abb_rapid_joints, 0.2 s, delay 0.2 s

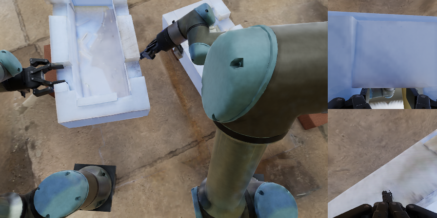R joints 97 -59 106 -136 -39 -65, 531 132 244, -13 77 -62, -92 14 36, 0. L joints 124 -72 119 -87 -160 148, 388 402 322, 31 -92 -23, 95 29 10, 58. Camera 75 0 925, 31 3 -95, 5 -100 -2
T_ROB_R: MoveAbsJ [97.3,-58.6,106.0,-135.7,-38.8,-65.0], vmax, fine, tool0;
T_ROB_R: g_MoveTo 0.0;
T_ROB_L: MoveAbsJ [123.9,-72.2,119.0,-87.2,-159.6,148.2], vmax, fine, tool0;
T_ROB_L: g_MoveTo 57.9;

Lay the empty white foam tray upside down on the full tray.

T_ROB_R: MoveAbsJ [93.2,-57.6,103.3,-133.0,-30.7,-68.5], vmax, fine, tool0;
T_ROB_R: g_MoveTo 0.4;
T_ROB_L: MoveAbsJ [119.6,-76.4,122.5,-108.4,-160.7,159.3], vmax, fine, tool0;
T_ROB_L: g_MoveTo 87.4;
